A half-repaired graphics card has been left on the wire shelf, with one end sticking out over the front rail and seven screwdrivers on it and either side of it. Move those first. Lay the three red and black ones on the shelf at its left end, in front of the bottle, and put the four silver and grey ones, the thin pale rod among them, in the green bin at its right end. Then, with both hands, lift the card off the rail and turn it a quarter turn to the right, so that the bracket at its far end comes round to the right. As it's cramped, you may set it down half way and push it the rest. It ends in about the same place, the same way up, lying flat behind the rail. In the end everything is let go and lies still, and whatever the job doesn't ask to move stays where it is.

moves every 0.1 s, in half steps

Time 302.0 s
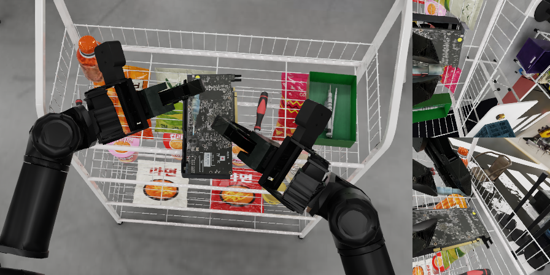C570 R505741348449554567568573494036e574718231 L497745369565555552567426494014e424708262

R465504510504500530500e512498495 L517506491496498468490e489506487
R477514518504500528500 L512510493496498472490
R479520517504500528500 L513510491494500470490
R483518519501502518500 L508506495497500482490
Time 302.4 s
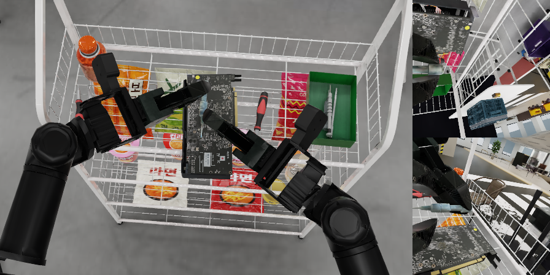C570 R500743352439540569552585497036e575718231 L500745368575541551550414496014e423709260

R487518515499502508500 L498506498
R491506511e515492515
R493508509e521490517
R493508511
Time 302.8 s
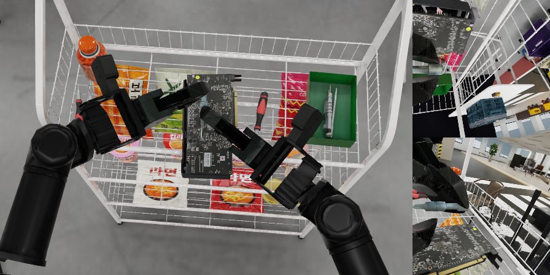C570 R498744354439538569550587496036e575717234 L500746368576541551549413496014e423710260

R490504507
R493504509
R491506511
R492504507e511492513 Le488494501
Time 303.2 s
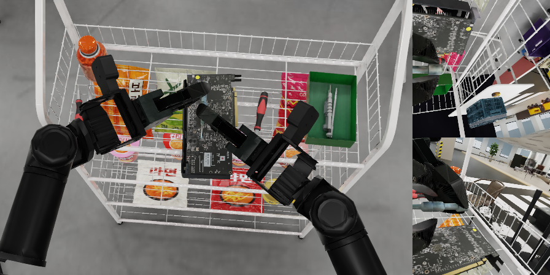C570 R496745356438538569550587496036e574717236 L500746368576541552549413497014e423710260

R494502504e517490511 Le486494501
R496504504
R496502502500500500464
R498502500500500500464
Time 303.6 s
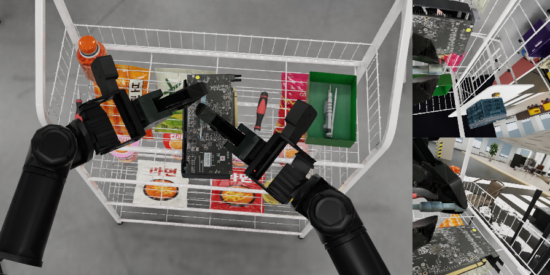C570 R496746356439538569550587496021e576716237 L500746368575541551550413496014e422709260

R498500500500500500473
R498502500500500500486
R498502500500500500486
R498502500500500500486
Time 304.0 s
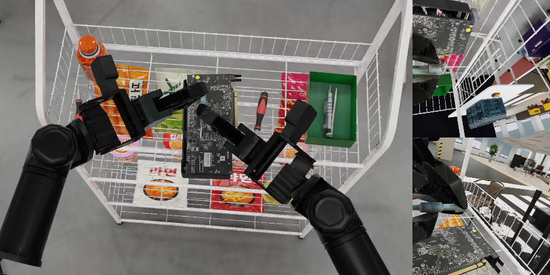C570 R496746357439538569550587497015e576716237 L500746368575541551550413496015e422709260

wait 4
L502500500500500500518
L500498498500500500518
L487492491500500500515
L473490482500500500507
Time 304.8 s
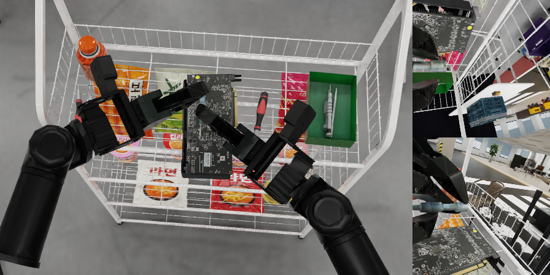C570 R496746356438538569550587497015e577715237 L499744366576540551549413496029e420709259

R532504506499502486490e527488508 L454484475
R563508510496504470490e541480515 L446480470
R573498515498504470490 L452488477
R563496512498502476490 L467496484
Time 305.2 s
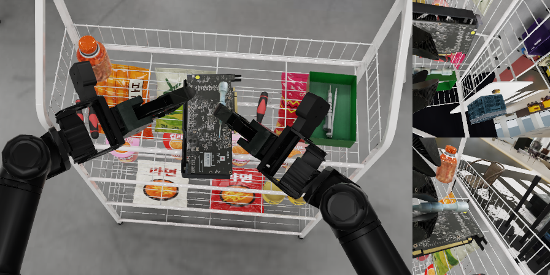C570 R508748358449551569565576493015e583712240 L492739361576539551548412496029e414710254

R559500510498502478490 L475498488
R561496514498502478490 L482502495
R567500513498504476490 L488506499
R561498514499504480490 L492506501
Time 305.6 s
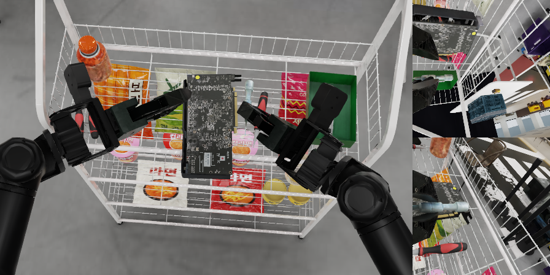C570 R521750360460561569577563489015e588709242 L490738360576539551548412496029e413710252

R559500512499502480490 L492506501
R567500515498504476490 L492506501
R563502514498504478490 L492506503
R559502510496502478490 L494504500
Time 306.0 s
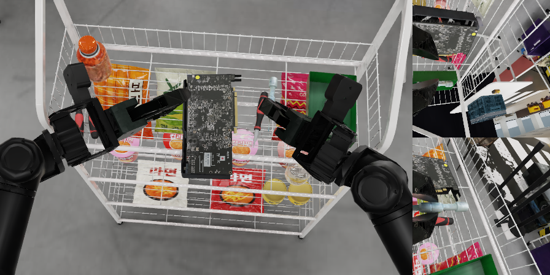C570 R534751362472568568586549486015e591706244 L489738360576540551549413496029e413710252

R569506511496502476490 L494502500
R561502514498502478490e507490510
R561504510498504478490e505492510 L500496500
R563502512496504478490 L500496500
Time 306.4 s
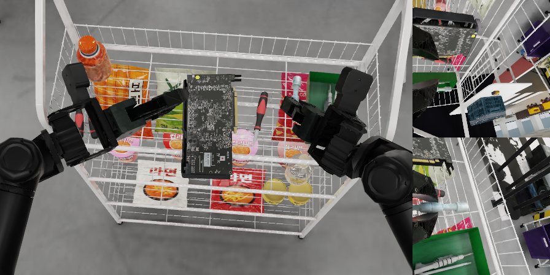C570 R547753364486573567593534483015e594703246 L489739360576540551549413496029e412710252

R563502512496502478490 L500496500
R563502512498502478490 L500496500
R569506511498504476490 L500494500
R561504512496504478490 L500496500
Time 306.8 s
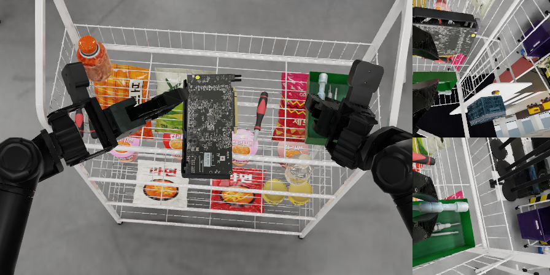C570 R561755366500576565597517480015e596699249 L489738360576540551549413496029e412710252

R543520509497502486490 L500496500
R535538508499500490490 L502494500
R520552501 L502494500
R506550500 L500494502
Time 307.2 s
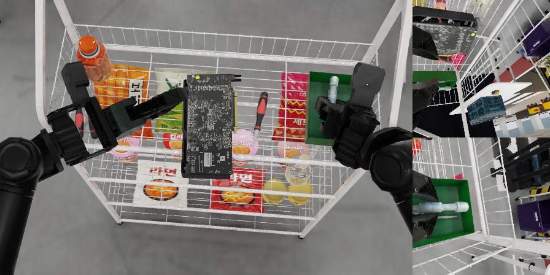C570 R568762368505576565597510480015e595699250 L489737360576541551549413496029e412710252

R498540498 L500494502
R498530498 L500494502
R498514500e488510497 L500494500
R496512496e490510497 L500492500
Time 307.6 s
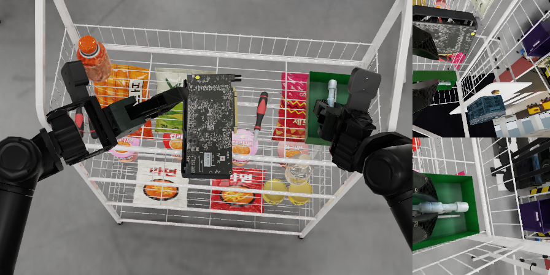C570 R568766368506576565597510480015e593701250 L489737360576540551549413496029e412710252

R496510494498500502514 L500494500
R496508494498500500509 L500496500
R495500484498500500507 L500494500
R494486476 L500494500
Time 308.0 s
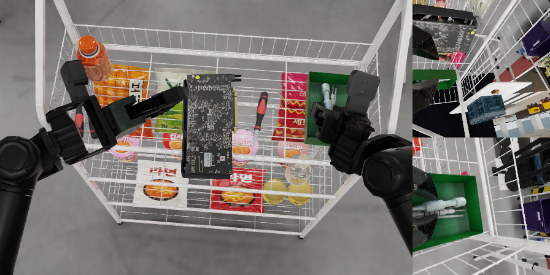C570 R567767366506576564597510479023e593701249 L489736360576540551549413496029e412710252

R497472486 L500494502
R500464502 L500496502
R500468506 L500496502
R502478506
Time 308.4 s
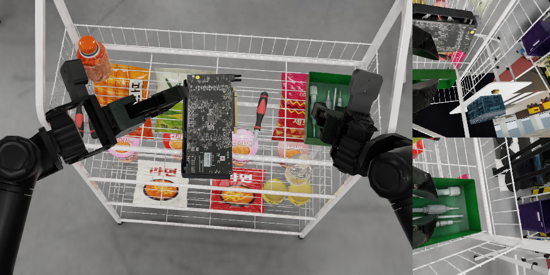C570 R567762365505577564597510480023e595701248 L489735360576540551549413496029e412710252

R502482504 L500496500
R502480504 L500496500
R502476506
R500476504
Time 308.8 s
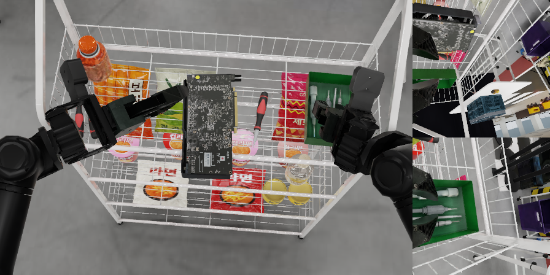C570 R567760365505577564597510480023e596700248 L489735360576540551549413496030e412710252

R502478504 L500498500
R502482504
R502486504
R502490504
